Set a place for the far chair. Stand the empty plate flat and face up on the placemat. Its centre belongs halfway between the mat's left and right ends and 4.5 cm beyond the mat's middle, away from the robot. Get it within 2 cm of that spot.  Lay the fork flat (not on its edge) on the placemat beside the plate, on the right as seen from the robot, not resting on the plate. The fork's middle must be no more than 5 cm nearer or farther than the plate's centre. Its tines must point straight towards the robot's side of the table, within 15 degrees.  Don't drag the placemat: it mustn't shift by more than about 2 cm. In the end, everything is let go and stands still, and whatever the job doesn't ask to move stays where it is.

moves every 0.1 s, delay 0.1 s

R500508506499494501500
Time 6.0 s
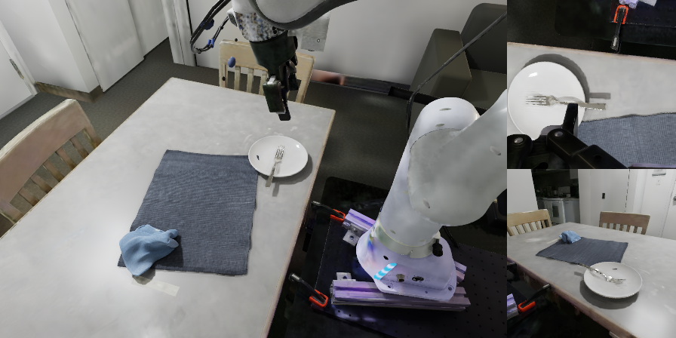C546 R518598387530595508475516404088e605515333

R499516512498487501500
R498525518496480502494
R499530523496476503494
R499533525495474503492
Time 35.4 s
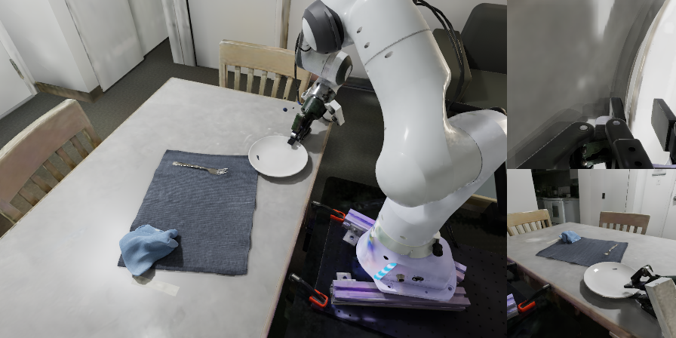C546 R530683453448557437464418456026e550559414

R501499501500500500475
R501499501500500500484
R500498500499500500493
R500499500499500500493
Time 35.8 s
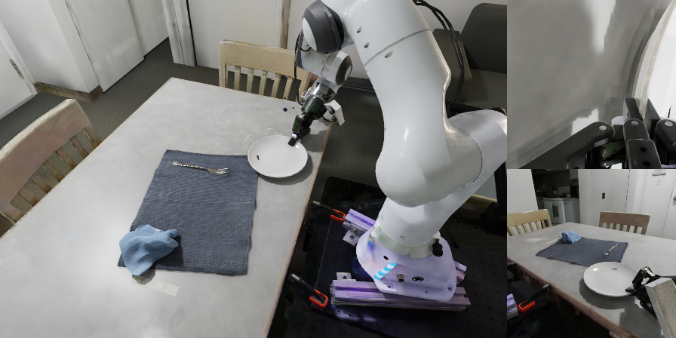C546 R530683453448558437464418455007e550559414

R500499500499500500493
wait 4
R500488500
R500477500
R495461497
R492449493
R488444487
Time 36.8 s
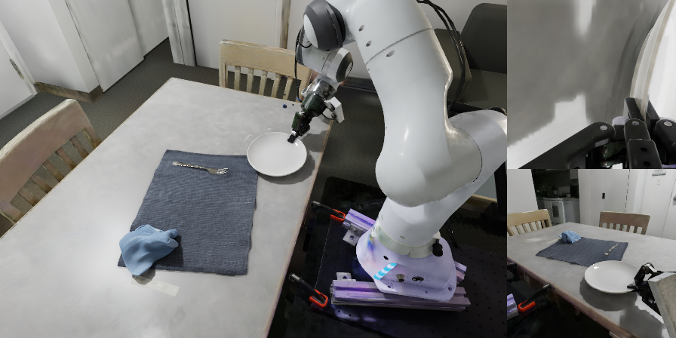C546 R529679454447557437465418455006e551557413

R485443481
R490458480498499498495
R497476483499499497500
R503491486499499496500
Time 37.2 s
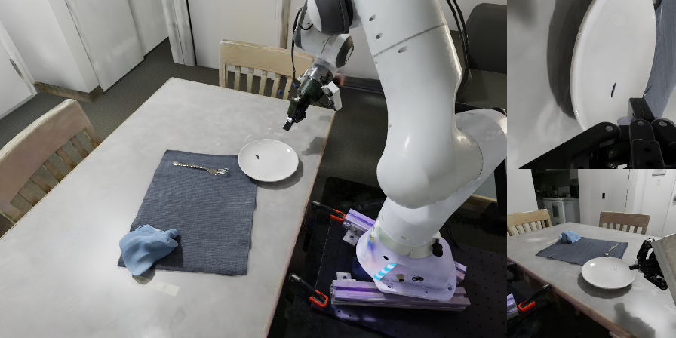C546 R524665453446556438466417455000e551548408

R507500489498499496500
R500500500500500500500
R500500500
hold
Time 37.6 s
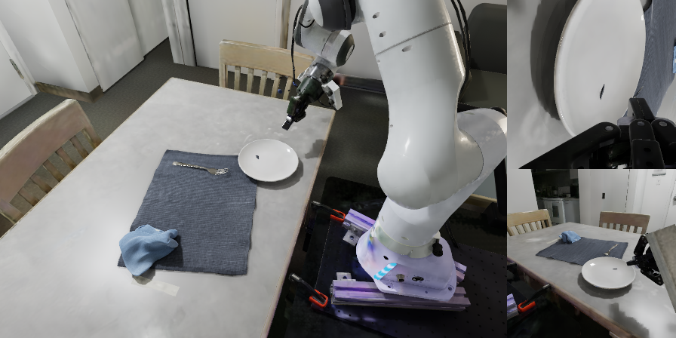C546 R524663451445556438466417456000e551545406

hold
R504509506500500499528
R509519510500499498528
R514532515500499497525
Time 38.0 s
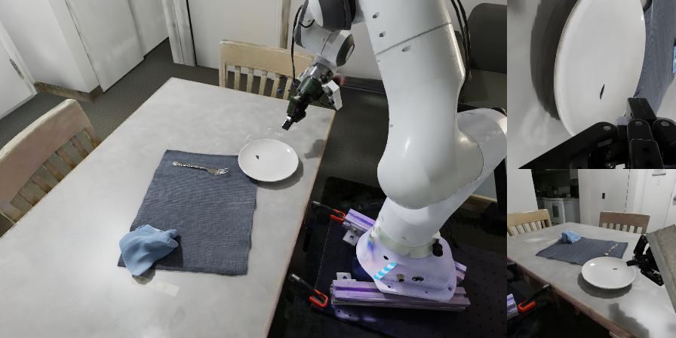C546 R524663451445556438466417456007e551546407

R518544519500499496517
R516543519500498497508
R509544513501498498500
R501543509
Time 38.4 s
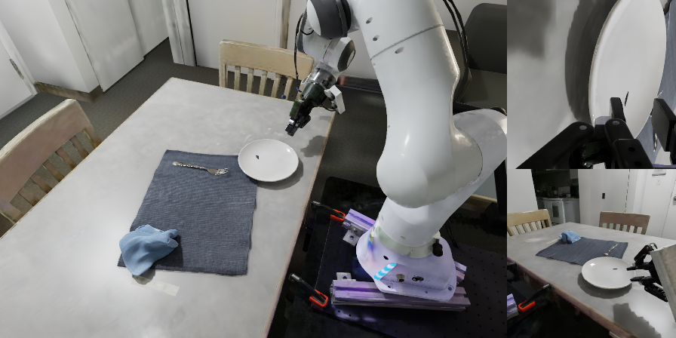C546 R528671454447557437463418457028e551551410

R495537505
R493531504
R491524502
R490519500
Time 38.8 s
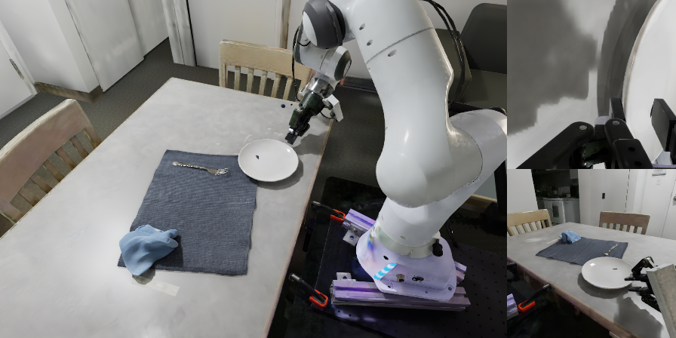C546 R528679453448557436462418457028e550556412

R488515497
R487512495
R488511493
R491510494
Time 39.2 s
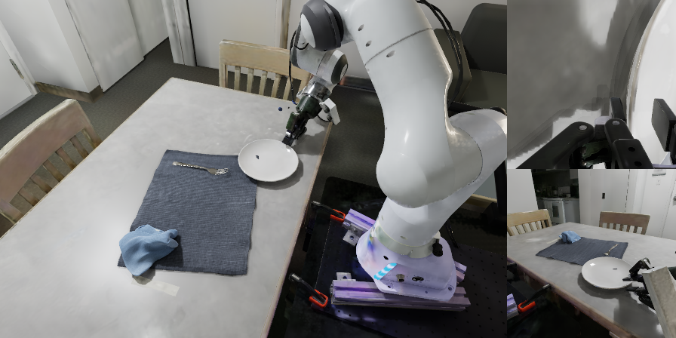C546 R525681451448557436463418457028e549557412

R492508494
R492506495
R492505494
R491504494
